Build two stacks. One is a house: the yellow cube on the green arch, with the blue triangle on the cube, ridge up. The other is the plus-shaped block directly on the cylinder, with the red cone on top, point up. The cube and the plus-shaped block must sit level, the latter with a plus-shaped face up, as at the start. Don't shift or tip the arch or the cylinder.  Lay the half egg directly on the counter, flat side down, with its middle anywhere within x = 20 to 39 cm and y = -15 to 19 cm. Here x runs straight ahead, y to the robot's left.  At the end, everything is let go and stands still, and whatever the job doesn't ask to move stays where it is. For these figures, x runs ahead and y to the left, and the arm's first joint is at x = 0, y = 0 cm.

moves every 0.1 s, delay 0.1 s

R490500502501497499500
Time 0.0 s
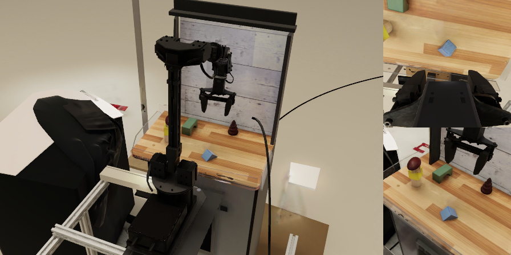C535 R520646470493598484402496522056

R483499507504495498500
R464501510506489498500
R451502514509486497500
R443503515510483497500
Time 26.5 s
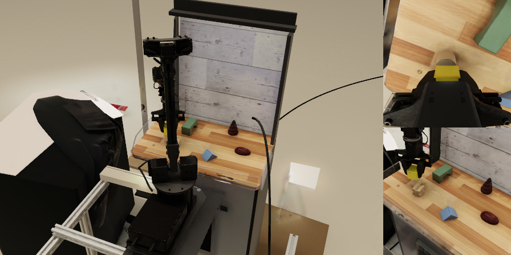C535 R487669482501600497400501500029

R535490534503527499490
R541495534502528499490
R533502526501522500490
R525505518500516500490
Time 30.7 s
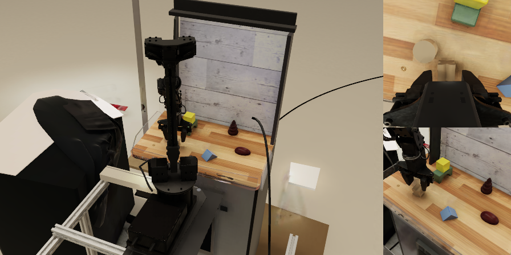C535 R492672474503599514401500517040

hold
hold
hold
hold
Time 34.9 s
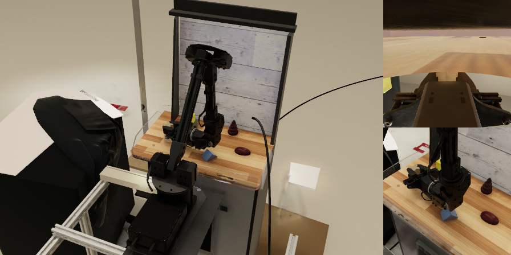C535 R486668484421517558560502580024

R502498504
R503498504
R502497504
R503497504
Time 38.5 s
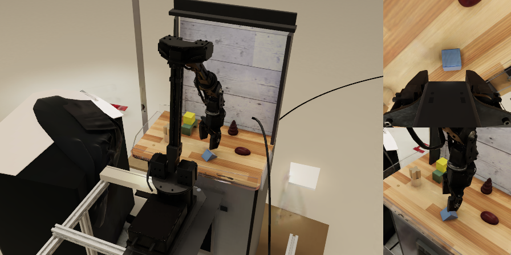C535 R518670464496600496452502588050

R499514495500497498500
R498512496
R498509495
R498506496
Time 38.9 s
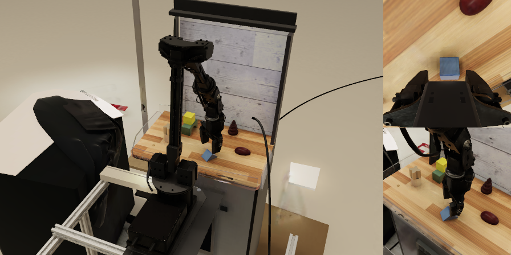C535 R519673464501600500449501586050

R499503497
R499502497
R498502496
R498502496
R499502496
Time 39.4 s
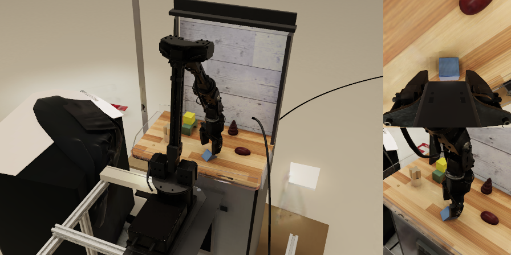C535 R518674464500600499449501586050

R499501498
hold
hold
hold
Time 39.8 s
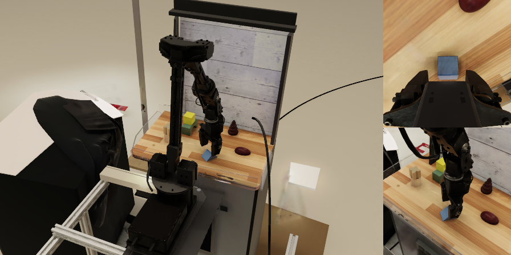C535 R518674463501600499448502585050

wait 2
R501506500
R501513500
R500514499
R499512498
R499507499500500500491
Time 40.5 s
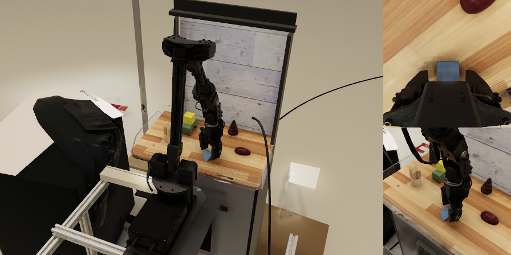C535 R518678464501600499448501585050

R499504499500500500491
R500502499499500501472
R500501500499500501476
R500500500500500500488
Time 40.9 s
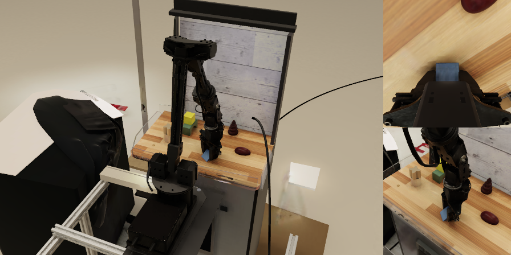C535 R518680463501600499447501585030

R500500500500501500491
R500500501500501501491
R500500500500500500491
R500487501
R499475502
R493466520501492500490
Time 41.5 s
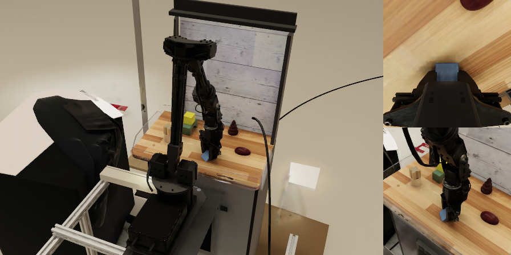C535 R518678462500600497447503585028

R487460538503484499490
R481463554504476499490
R476468560503472499490
R475476560503472499490
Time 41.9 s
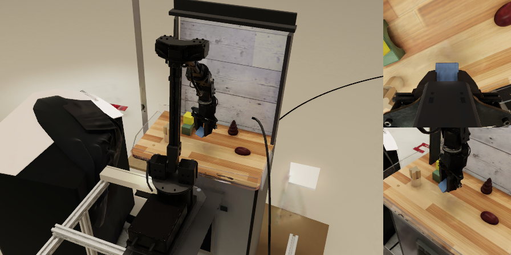C535 R512664477500600499429501571028

R474483556502472499490
R480496542501480499490
R486507529501488500490
R494513512499494500490
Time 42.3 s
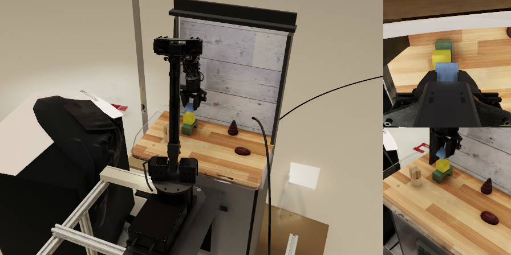C535 R503659496501600502410500544028

R498513502
R499509500
R499506500500499500490
R499504499
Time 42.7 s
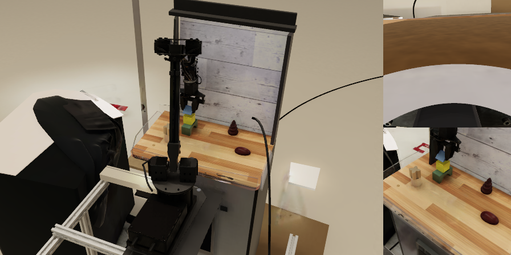C535 R503662498501600501409500542028

R499502499
hold
hold
R500503500
R500506500
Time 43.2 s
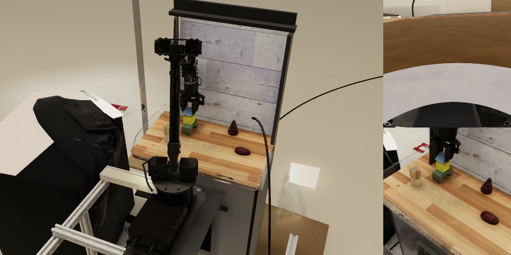C535 R503663498501600500409501542028

R499505500
R499503500
R500501500500500500523
R500501500500500500523
